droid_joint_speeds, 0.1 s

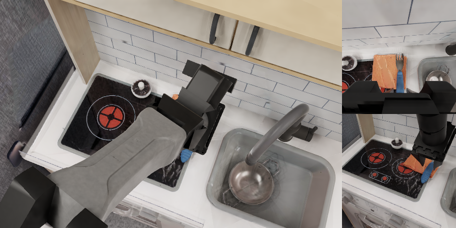R joints -15 111 75 -28 -4 -10, 404 -103 110, 45 -4 -89, -7 -100 1, 33. Camera 157 -156 824, 37 14 -92, 36 -93 0

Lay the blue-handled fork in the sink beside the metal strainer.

[-0.01, 0.00, -0.04, 0.05, -0.01, 0.00, 0.56]
